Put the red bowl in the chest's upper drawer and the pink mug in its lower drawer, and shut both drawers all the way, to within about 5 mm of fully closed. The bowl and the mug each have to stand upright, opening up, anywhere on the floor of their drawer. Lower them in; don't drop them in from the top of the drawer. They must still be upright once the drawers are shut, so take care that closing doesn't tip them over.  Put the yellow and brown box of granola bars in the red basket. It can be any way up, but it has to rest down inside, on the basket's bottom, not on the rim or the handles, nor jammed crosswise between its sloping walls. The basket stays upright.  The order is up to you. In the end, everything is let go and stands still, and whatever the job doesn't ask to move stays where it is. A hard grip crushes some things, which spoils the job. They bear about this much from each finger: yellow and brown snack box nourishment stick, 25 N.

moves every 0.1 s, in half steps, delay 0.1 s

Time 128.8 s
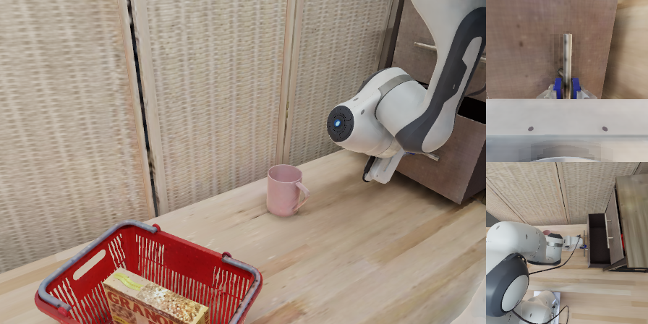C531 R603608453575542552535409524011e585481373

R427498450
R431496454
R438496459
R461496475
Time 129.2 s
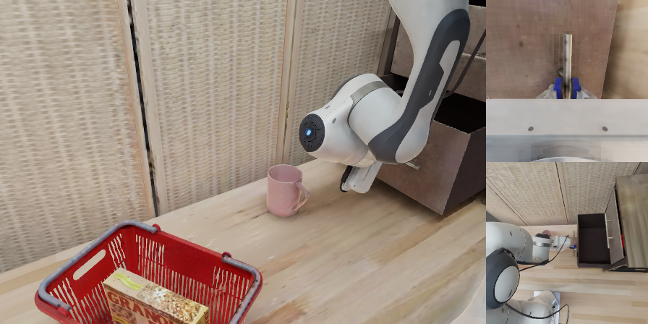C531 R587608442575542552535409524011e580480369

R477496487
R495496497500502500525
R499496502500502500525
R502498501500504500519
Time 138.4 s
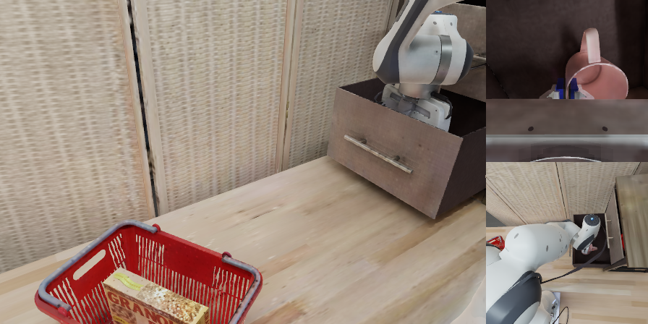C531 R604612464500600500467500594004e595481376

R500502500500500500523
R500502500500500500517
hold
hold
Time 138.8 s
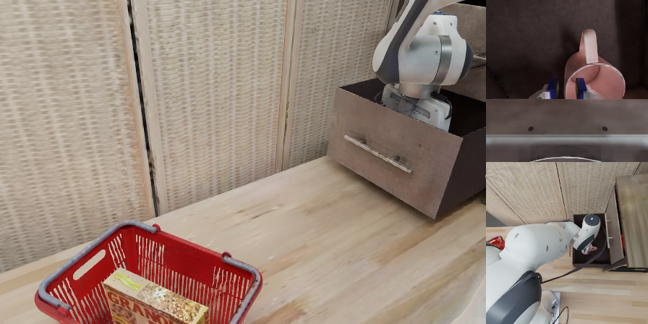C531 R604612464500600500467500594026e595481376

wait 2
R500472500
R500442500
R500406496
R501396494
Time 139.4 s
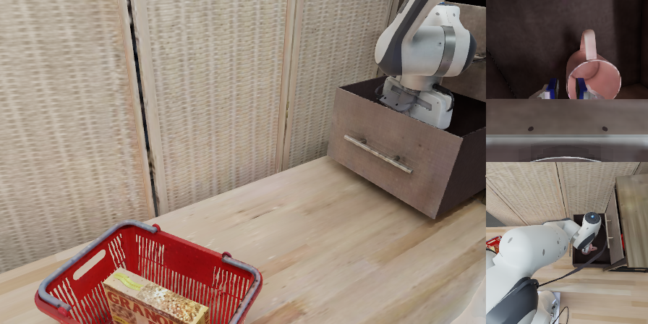C531 R604605465500600500467500594026e597479371

R483396479502496492500
R466396464504494487500
R446406446509492482500
R443418442510492478500
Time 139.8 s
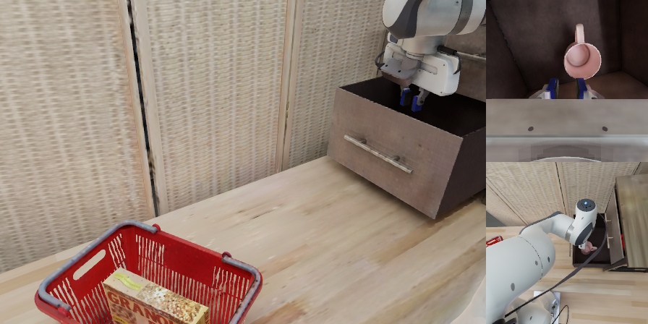C531 R597580459507600504463499593026e601473353

R434458444514490471500
R424484446515486468500
R421514447516484466500
R427522454518486467500
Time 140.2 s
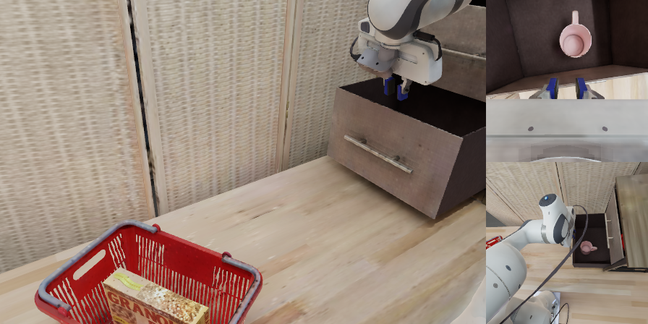C531 R584575450524596514454499589026e603471340

R452536470516488470500
R475546488514490476500
R509556509511492481500
R522558519510492485500
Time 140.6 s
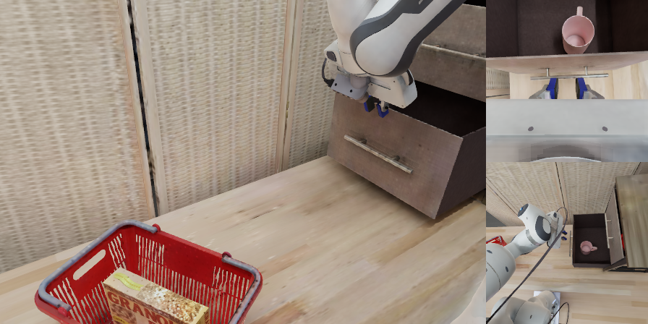C531 R575583444541588526446500584026e599471341

R534536525506496492500
R537516529
R541498531
R541500526
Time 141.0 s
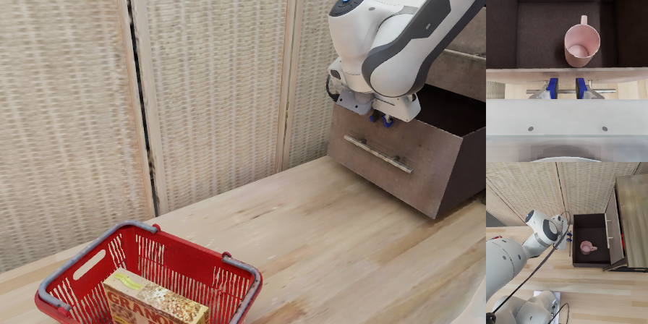C531 R581589449544585530444500583026e597472348

R554500535
R567500545
R579500553
R581500554
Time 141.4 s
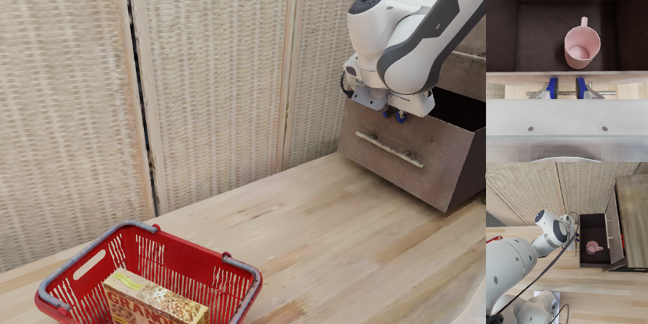C531 R594590458544585530444500583026e598472353

R581500554
R581500554
R581500552
R580500551
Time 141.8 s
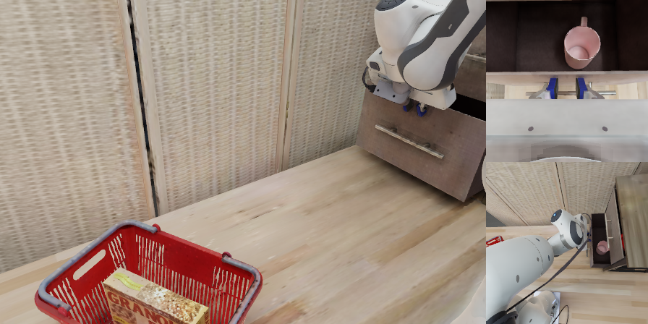C531 R607590467544585530444500583026e600474359

R576500550
R571498547
R547498531
R529498518
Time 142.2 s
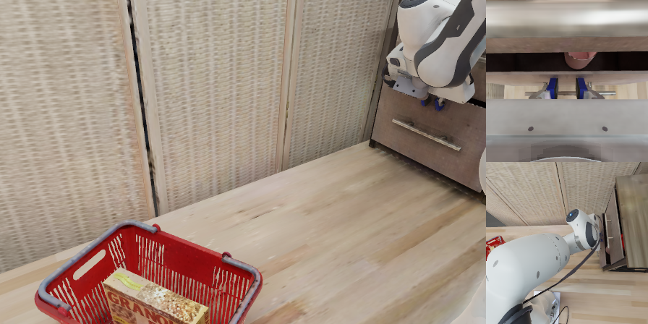C531 R621590476544585530444500583026e601476366

R509500504
R505500503
R505500503
R505498503
R504498502
R504498502
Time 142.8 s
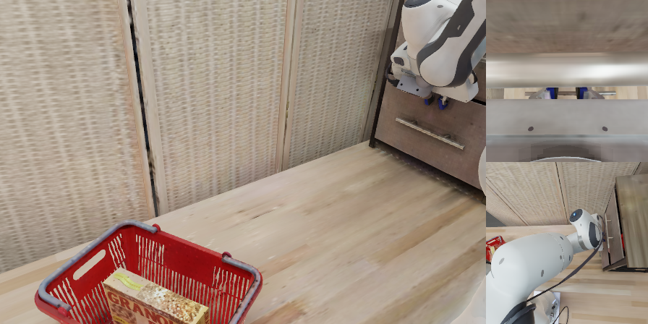C531 R623590478544585530444500583026e601477367

hold
hold
R504500502
R505500503
R507500503
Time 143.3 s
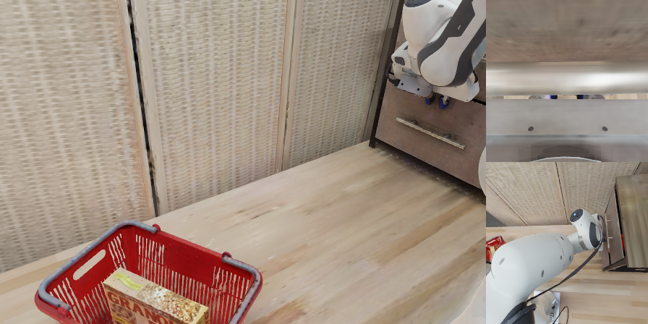C531 R624590478544584530444500583026e601477368

R506500505
R506500505
R508500506
R508500506
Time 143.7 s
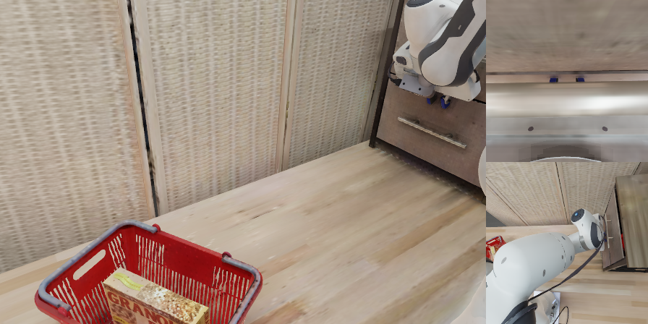C531 R625590479545584530444500583026e601477368

R508500506
R508500506
R510500507
R500500500
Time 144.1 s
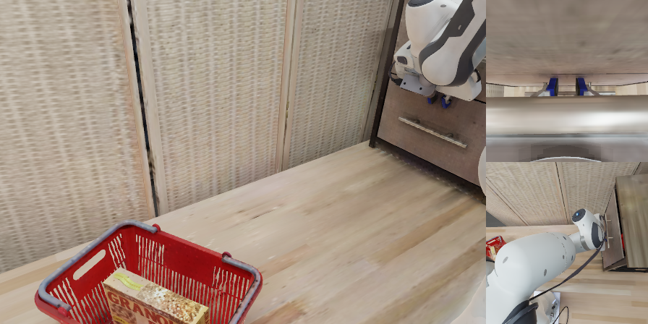C531 R626590479544585530444500583026e602477369

R500500500
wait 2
R484494488500500500540
R466488477500500500540
R440478458500500500540
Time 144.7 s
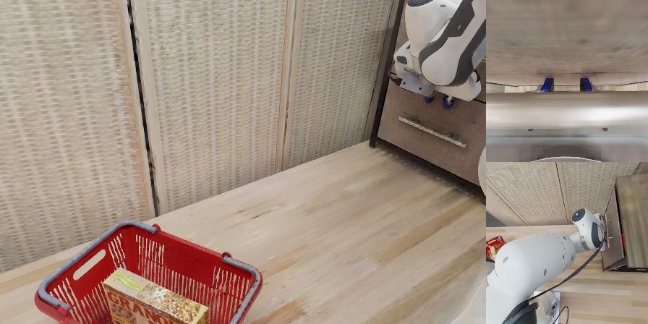C531 R624589479544584530444500583049e601477367

R426474447500500500522
R425474444498500499509
R431476449
R453482464
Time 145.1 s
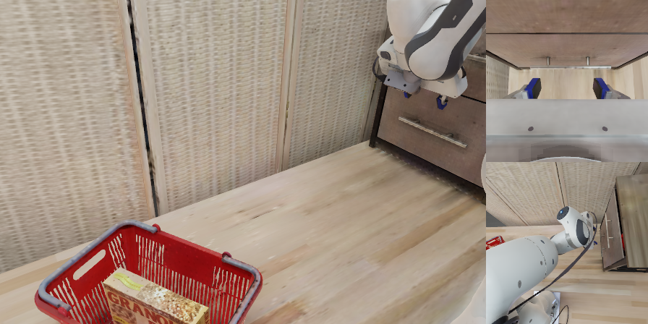C531 R609583468544584530444500583080e600473357

R469490476
R488498488
R493500492
R496500494
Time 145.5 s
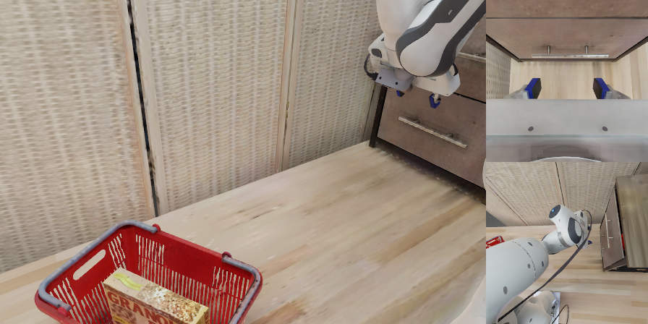C531 R605582466544584530444500583080e600472353

R498500495
R497500496
R497500496
R497500496
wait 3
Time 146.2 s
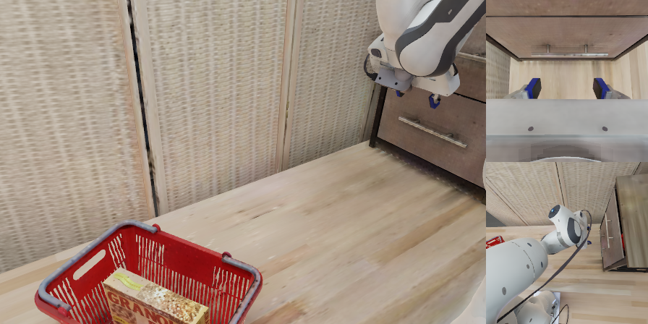C531 R605582465544585530444500583080e600472353

hold
hold
hold
hold
